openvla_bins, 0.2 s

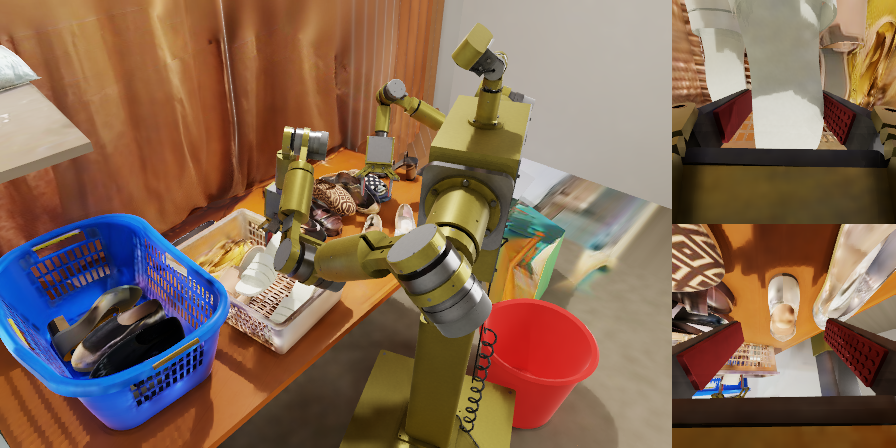R 133 -94 1633, -10 99 -10, 99 9 -13, 81. L -155 72 1352, -12 77 62, -86 -39 32, 68. Camera 966, 0 -83 -56

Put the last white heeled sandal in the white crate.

128 128 128 128 128 128 254 128 153 146 128 128 128 86
